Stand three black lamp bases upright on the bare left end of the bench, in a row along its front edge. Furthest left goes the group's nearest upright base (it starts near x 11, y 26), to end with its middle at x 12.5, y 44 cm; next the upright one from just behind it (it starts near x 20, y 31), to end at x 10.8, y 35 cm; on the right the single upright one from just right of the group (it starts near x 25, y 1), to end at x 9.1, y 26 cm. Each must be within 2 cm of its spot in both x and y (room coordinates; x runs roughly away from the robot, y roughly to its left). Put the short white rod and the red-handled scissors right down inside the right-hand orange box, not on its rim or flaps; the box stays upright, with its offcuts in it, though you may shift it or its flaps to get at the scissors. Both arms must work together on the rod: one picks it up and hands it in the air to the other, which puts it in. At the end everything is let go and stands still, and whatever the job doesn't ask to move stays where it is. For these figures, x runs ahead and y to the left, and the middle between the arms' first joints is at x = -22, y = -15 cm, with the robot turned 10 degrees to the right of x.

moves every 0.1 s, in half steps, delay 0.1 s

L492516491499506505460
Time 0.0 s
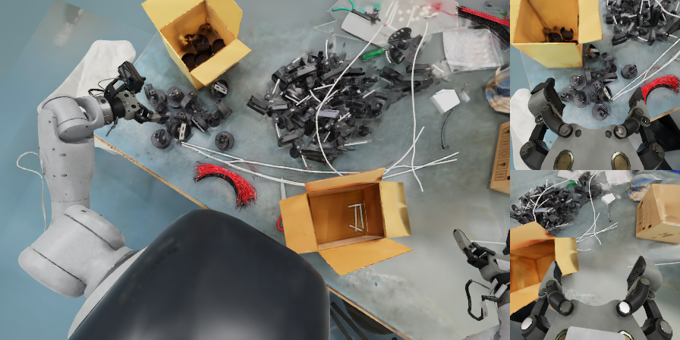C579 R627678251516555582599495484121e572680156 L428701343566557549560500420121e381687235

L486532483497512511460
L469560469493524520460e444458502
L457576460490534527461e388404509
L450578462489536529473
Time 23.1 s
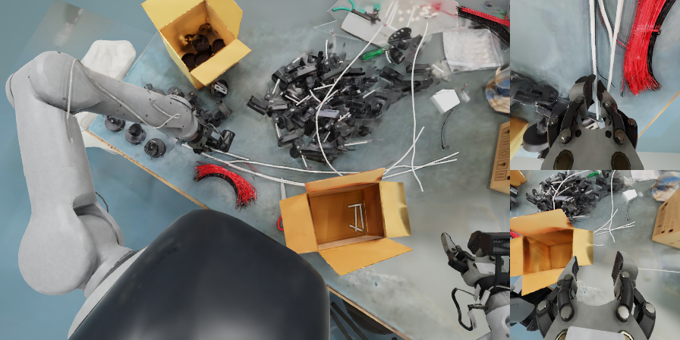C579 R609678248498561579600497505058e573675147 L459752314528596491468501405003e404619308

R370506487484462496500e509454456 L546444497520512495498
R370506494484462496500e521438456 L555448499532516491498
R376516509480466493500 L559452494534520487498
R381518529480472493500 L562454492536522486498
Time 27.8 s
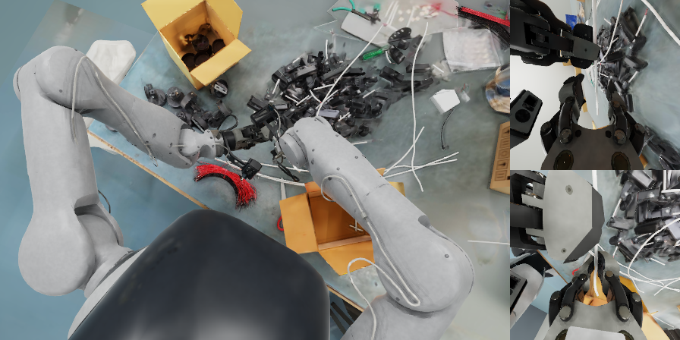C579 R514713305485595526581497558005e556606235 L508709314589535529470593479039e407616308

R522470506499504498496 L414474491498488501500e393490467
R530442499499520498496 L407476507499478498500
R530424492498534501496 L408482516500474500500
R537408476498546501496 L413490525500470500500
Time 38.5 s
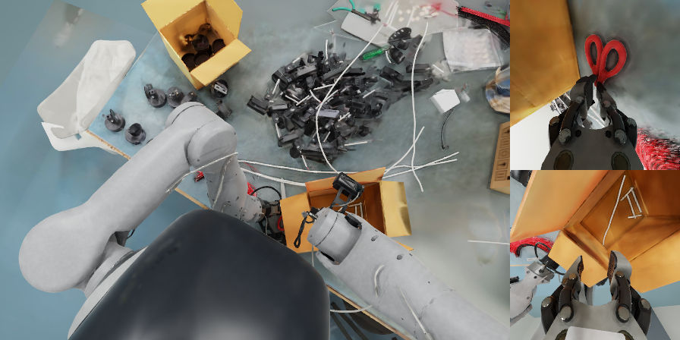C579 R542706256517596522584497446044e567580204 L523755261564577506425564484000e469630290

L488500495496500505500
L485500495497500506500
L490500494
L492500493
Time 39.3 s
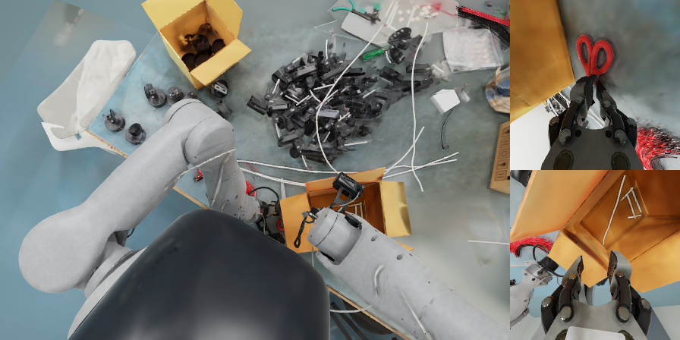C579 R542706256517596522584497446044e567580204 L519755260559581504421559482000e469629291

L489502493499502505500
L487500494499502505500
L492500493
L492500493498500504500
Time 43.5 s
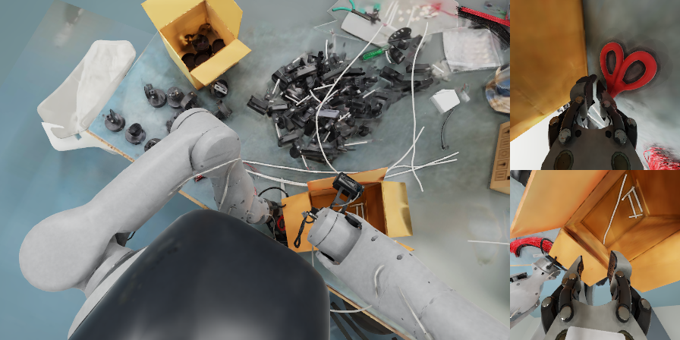C579 R541706256517596522584497446044e567580204 L531755262568573508429568485000e471633288

L497506499
L492502498
L486500496
L475502493499500503500
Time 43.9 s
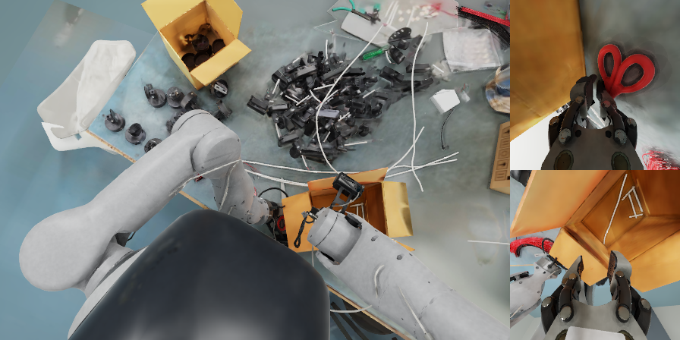C579 R541706256517596522584497446044e567580204 L531756261568573508429569485000e471634288

L468502493500500504500
L462502490498500508500
L458504487497502511500
L456504488497500511500
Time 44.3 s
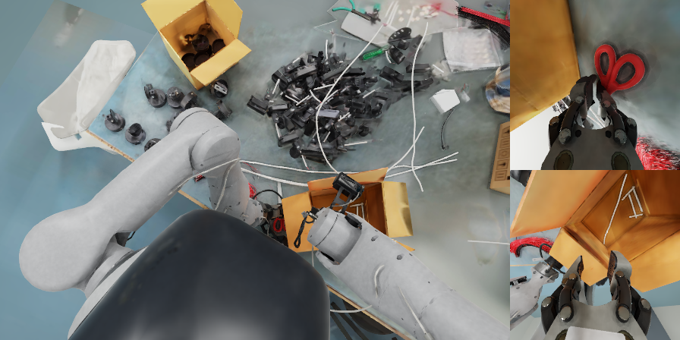C579 R541706256517596522584497446044e567580204 L525756259566575507426566485000e471633289

L456504488498500513500
L455504489498500513500
L454504487498500513500
L454506487498500513500
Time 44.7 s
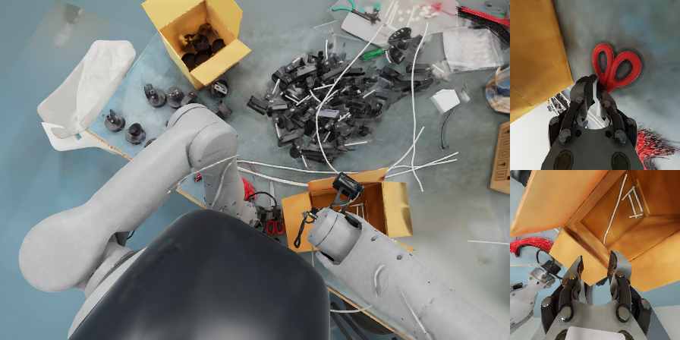C579 R542706256517596522584497446044e567580204 L517756256561579505422561484000e470631290

L455506489498500513500
L460506491497500511500
L466506492499500510500
L477504497501500506500
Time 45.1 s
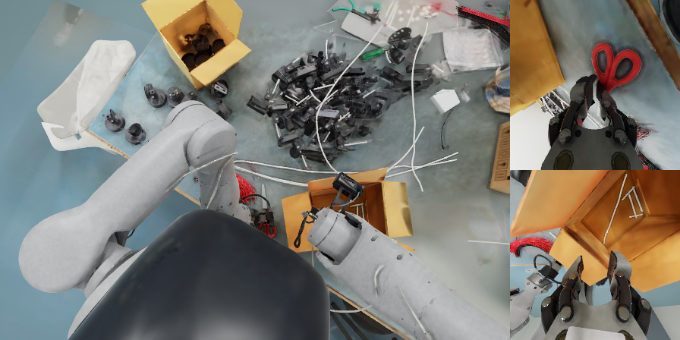C579 R542706256517596522584497446044e567580204 L510756254555583504418555483000e470629290

L488502500
L497502502
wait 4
L491482500
L483462503
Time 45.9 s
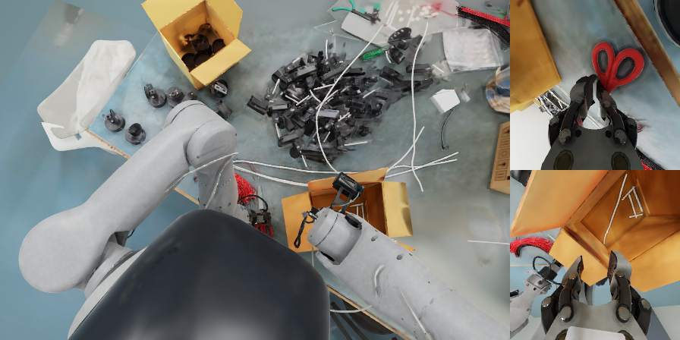C579 R541706256517596522584497446044e567580204 L508756254553584504417553483000e469628291

L463432516500496496500
L446412531500492493500
Re489494504 L429412552500488493500
Re487492505 L426416568501486490500e415428544
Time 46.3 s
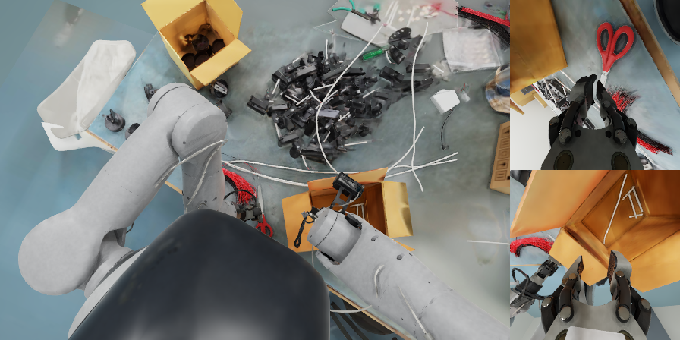C579 R541706256517596522584497446044e566580205 L499742258556583506420556480000e464616294

R478502501498494497500 L423424583502482487500e393436547
R454506503494490497500 L427430590503480485500
R413512506490478494500 L429438598504478486500
R388516509488472491500 L430442602506478487500e352446520
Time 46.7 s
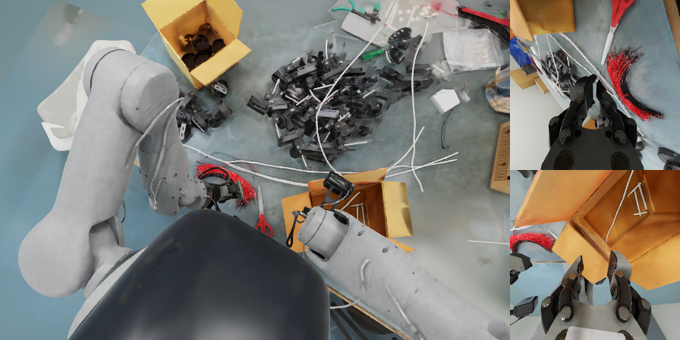C579 R535707256518596520587494451044e561580210 L485727275563577514428564472000e444603301

R370526505488464491500 L434446607507478484500e331454511
R367534505490460490500e380518585 L437448612506474483500
R375558500493456492500e383536581 L442454612508476486500
R386578498496452493500 L447458609508478486500e374474469
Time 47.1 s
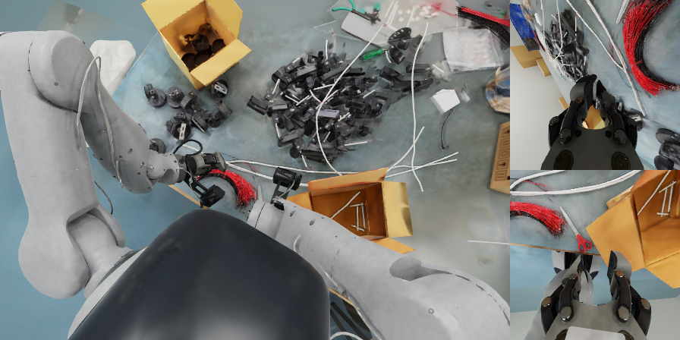C579 R511712256519597518595486474044e543584226 L473716296567569526440572464000e417594302

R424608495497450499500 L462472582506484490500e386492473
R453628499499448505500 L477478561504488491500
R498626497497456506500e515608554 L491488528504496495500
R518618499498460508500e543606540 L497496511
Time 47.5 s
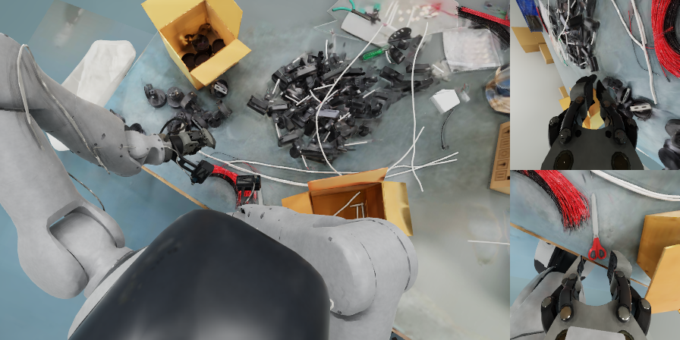C579 R498734257511596524598486511044e530598240 L466711311568564535448576462000e400591297

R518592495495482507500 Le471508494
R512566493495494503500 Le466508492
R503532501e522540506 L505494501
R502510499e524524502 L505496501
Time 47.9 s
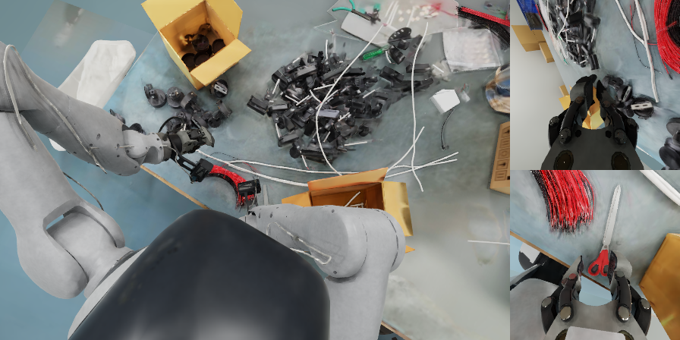C579 R501750257504597523596490526044e534613245 L465711312568564536448576462000e397592296

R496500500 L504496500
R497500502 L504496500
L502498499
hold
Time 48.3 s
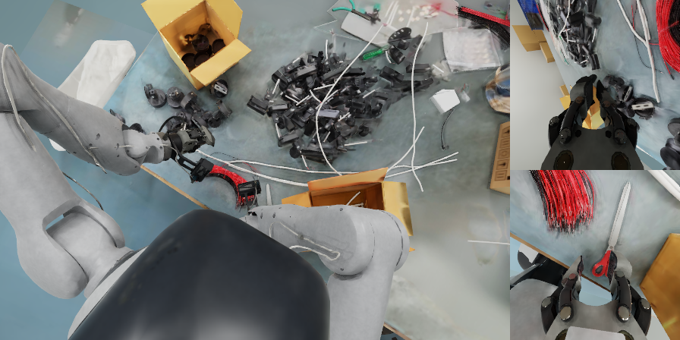C579 R501751256503597523596491525044e537615245 L466711312568564536448577462000e396592296

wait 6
R511502499492500502532
R520506495485500506532
R524516502489500504520e541520495
R521528504492500502500e542536497
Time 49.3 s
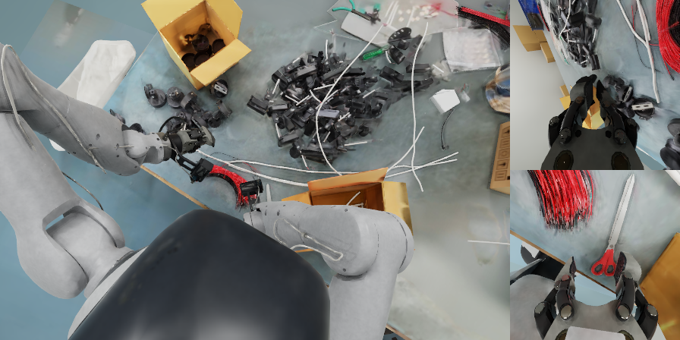C579 R502751256501599517596495527074e539616245 L466711312568564536448577462000e396592296

R507528496493504504500
R502522496
R501514497
R501510497
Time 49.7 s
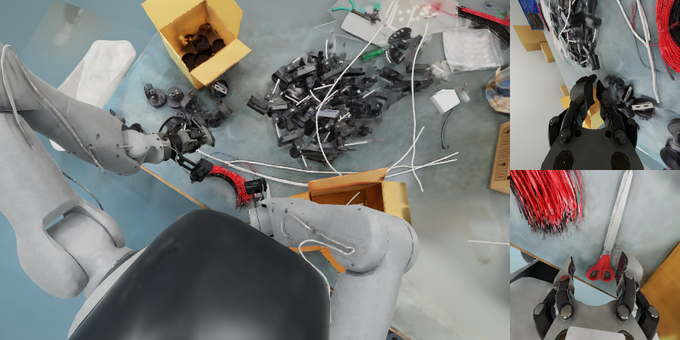C579 R504756256500599513597497526076e544621244 L466711312568564536448577462000e396592296

R502506499500498500460e511512499
R502504499500498500460e512510498
R499502498498502501460
R499500498500500500460
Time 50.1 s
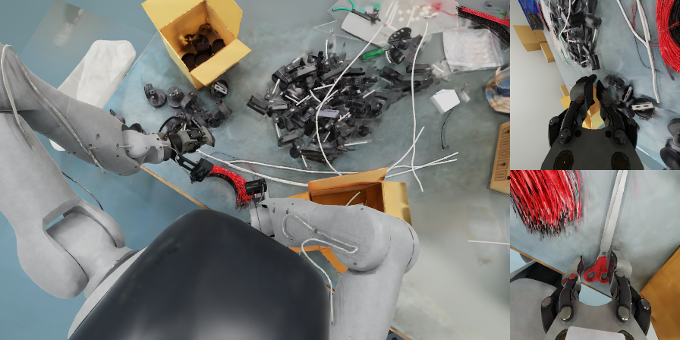C579 R504757256499599513596497527038e545622244 L466711312568564536448577462000e396592296

R502500499500500500468
R501500497500500500477
R501500497500500500477
R501500497500500500477
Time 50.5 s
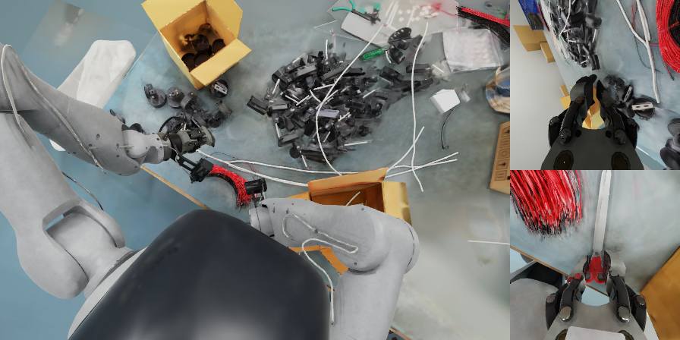C579 R504757256499599513596497526024e545623244 L466711312568564536448577462000e396592296

hold
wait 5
R497480502
R490462503
R473428509502510499490
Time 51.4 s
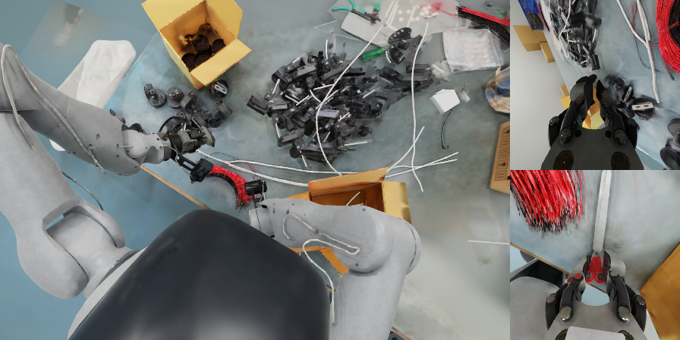C579 R504755255500599513596497526024e546620244 L466711312568564536448577462000e396592296

R462404510505520497490
R464384514509526500490e530446476
R475374512510532501490e535440468
R502372515511534503490
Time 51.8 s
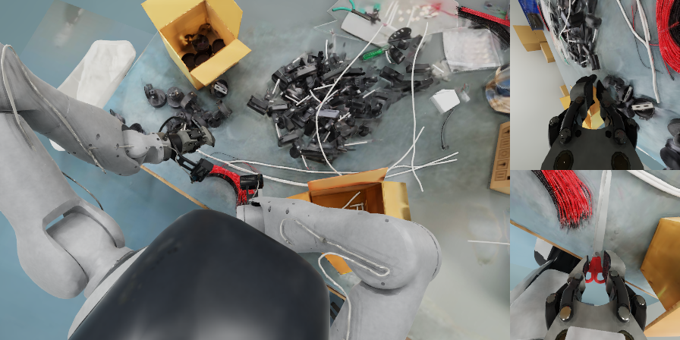C579 R498735257505599516599494509024e549610240 L466711312568564536448577462000e396592296

R524374518511530503490
R549378521512530505490e539400423
R559380522515530505490e530392407
R581390521516532500490
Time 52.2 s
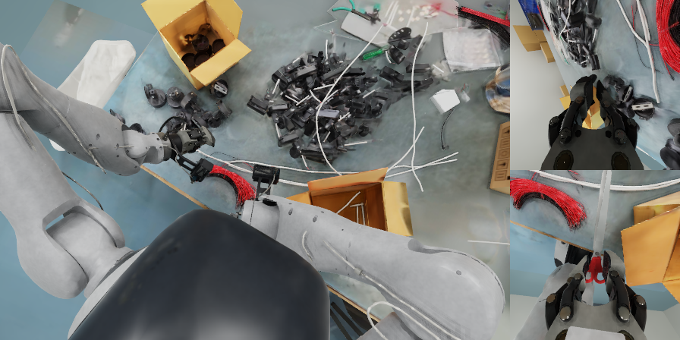C579 R503711259506598520599497486024e558594227 L466711312568564536448577462000e396592296

R590400516514534501490
R605422507512540500490e523436395
R617442502512546498490e505442400
R630472497509548492490
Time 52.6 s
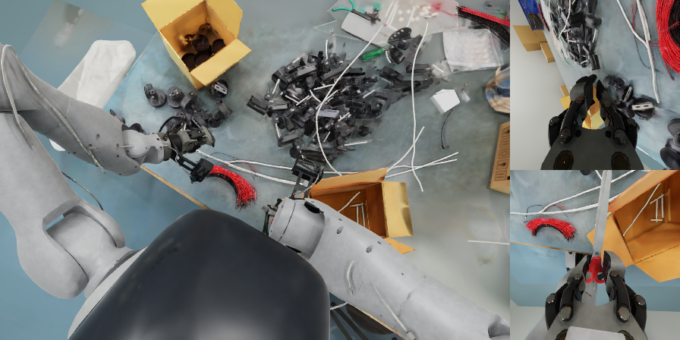C579 R522694262512596526592499460024e564580208 L466711312568564536448577462000e396592296

R629496493506546494490
R627522485502546496490e504490470
R624536482502546496490e493490488
R609544486502538492490
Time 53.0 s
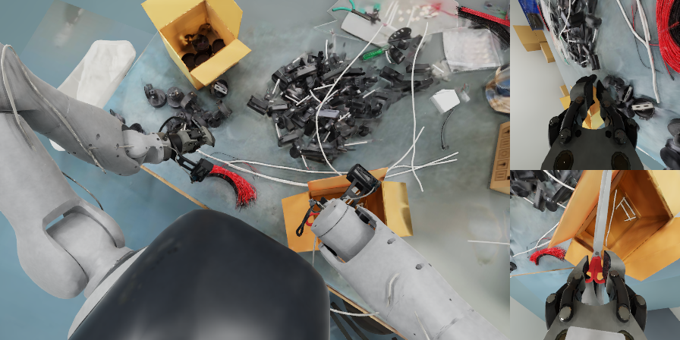C579 R547695261524594524573499432024e567577198 L466711312568564536448577462000e396592296

R585550488500530496490
R543550491497516499490
R517546497500506500490e501516534
R502526499e494506522
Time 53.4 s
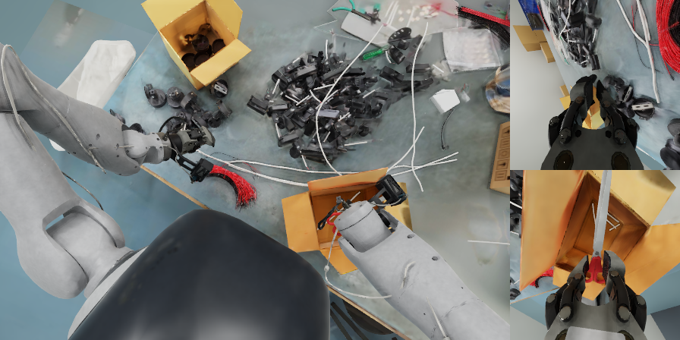C579 R562704260530593520560497420024e569580200 L466711312568564536448577462000e396592296

R502508496
hold
hold
R501528502
R500554500
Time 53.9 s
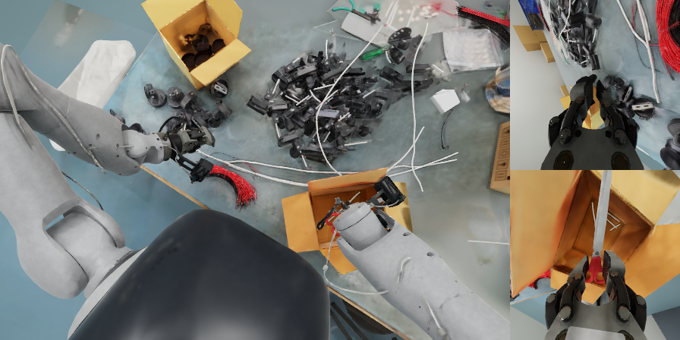C579 R562707260530593520560498420024e569581204 L466711312568564536448577462000e396592296

R498580497
R498592497
R500598496
R499598494
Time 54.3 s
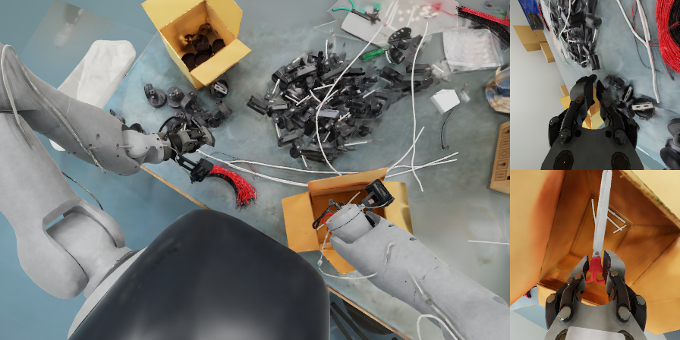C579 R562722260531593521560498420024e571591213 L466711312568564536448577462000e396592296

R498598497
R497598495
R498588497
R498580497
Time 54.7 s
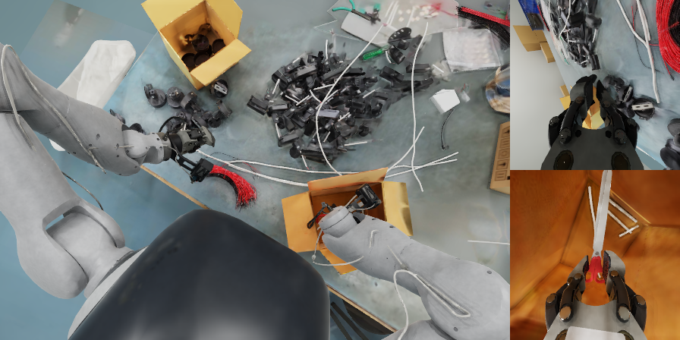C579 R562741260530593520560498420024e572606223 L466711312568564536448577462000e396592296

R499556498
R498538497
R501518502500500500517
R501508502500500500517
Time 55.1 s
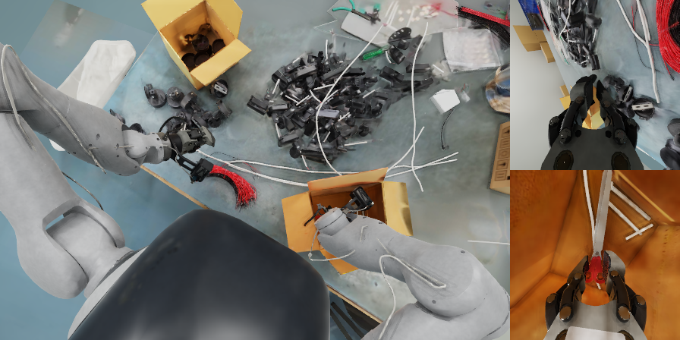C579 R562751259530593519560497420025e572615227 L466711312568564536448577462000e396592296

R499502503500500500514
hold
hold
hold
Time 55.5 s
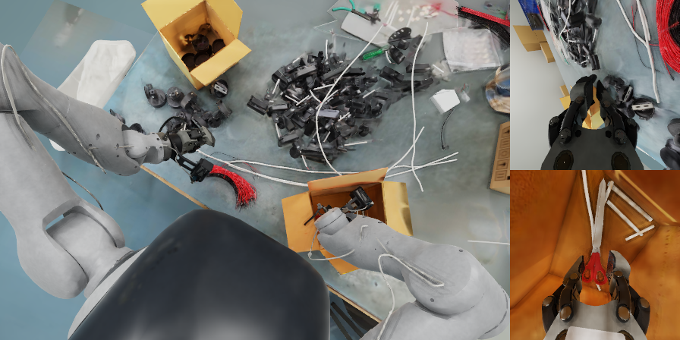C579 R562752259531593519560497420040e572615227 L466711312568564536448577462000e396592296

R498482501
R498462501
R499428503
R501402502
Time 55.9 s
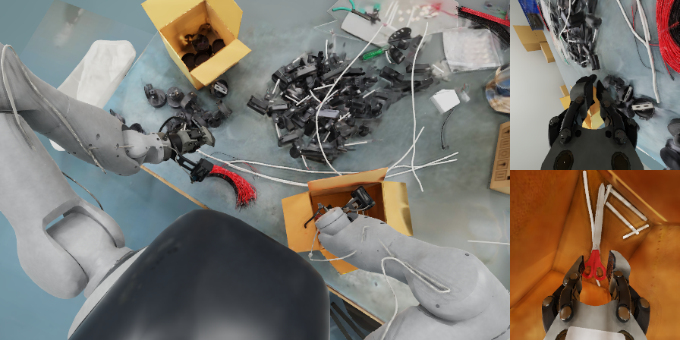C579 R562746259531593519560496420040e572610225 L466711312568564536448577462000e396592296

R501388506
R500384507
R500382507
R501382506e495424422
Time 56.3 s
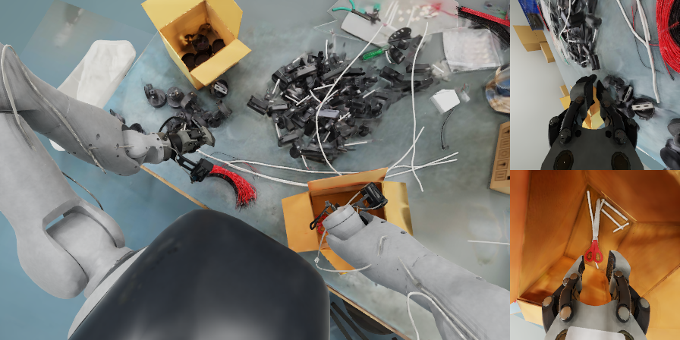C579 R562725258530594518560496420040e571593215 L466711312568564536448577462000e396592296

R502384508e491432420
R500388509
R500412509
R500436507
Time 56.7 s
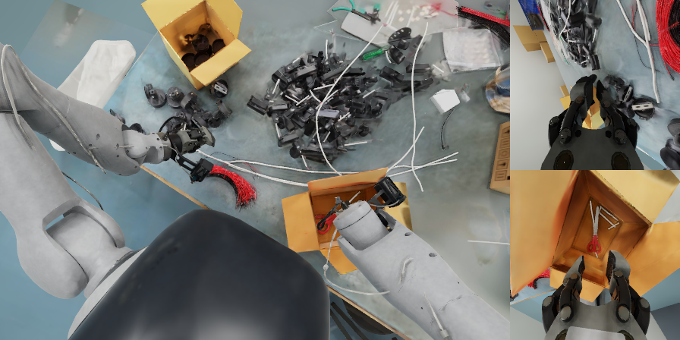C579 R562704259530594518560496420040e569580201 L466711312568564536448577462000e396592296

R499468503e480476481
R499488503e484486496
hold
hold
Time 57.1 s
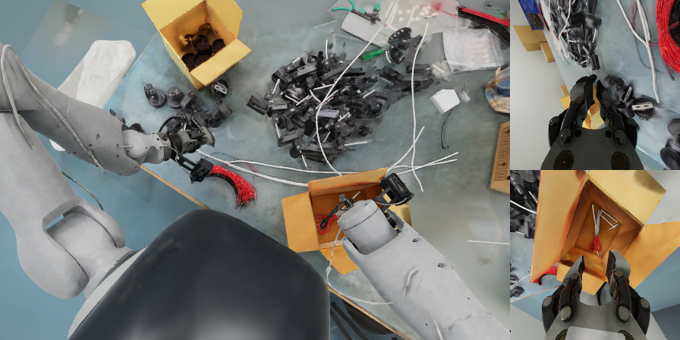C579 R562697259531593519560497420040e566576197 L466711312568564536448577462000e396592296

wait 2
L500500500500500500540
L500500500500500500540
L500500500500500500530
L500500500500500500511
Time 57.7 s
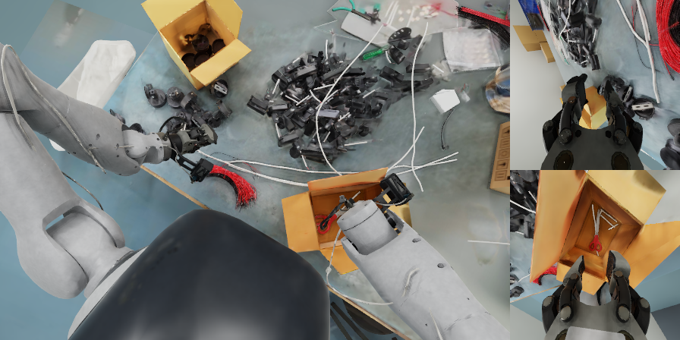C579 R562697259531593519560497420040e566576197 L466711312568564536448577462034e396592296

hold
hold
hold
hold
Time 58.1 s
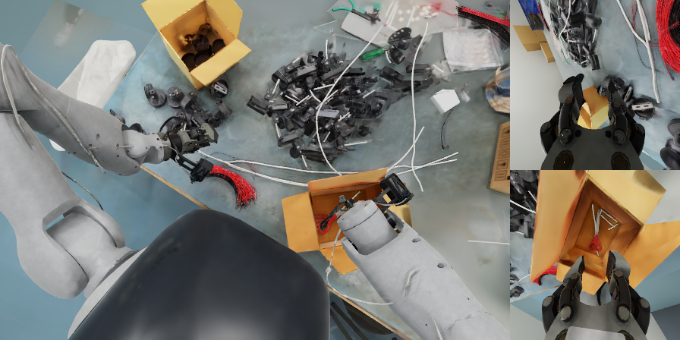C579 R562697259530593519560497420040e566576197 L466711312568564536448577462040e396592296

hold
hold
hold
hold
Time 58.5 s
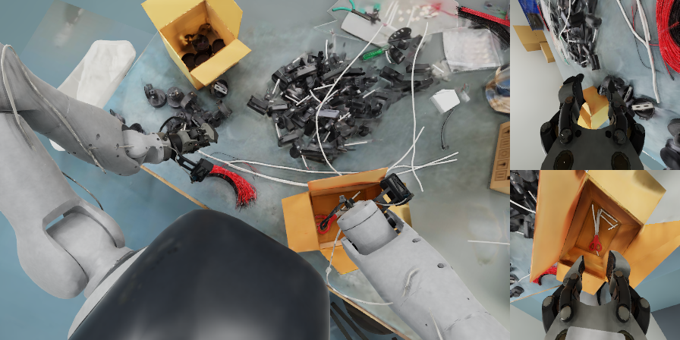C579 R562697259530593519560497420040e566576197 L466711312568564536448577462040e396592296

hold
hold
hold
hold
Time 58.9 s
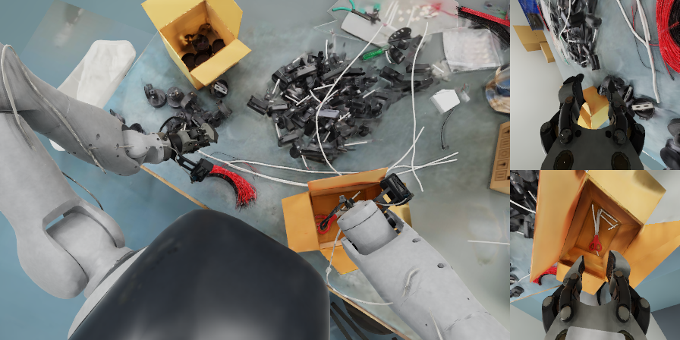C579 R562697259530593519560497420040e566576197 L466711312568564536448577462040e396592296

hold
hold
hold
hold
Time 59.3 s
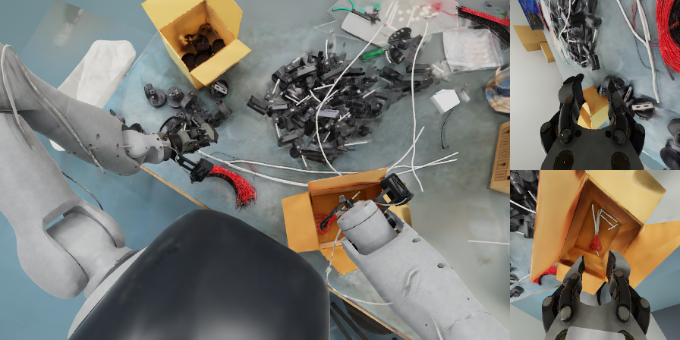C579 R562697259530593519560497420040e566576197 L466711312568564536448577462040e396592296

done
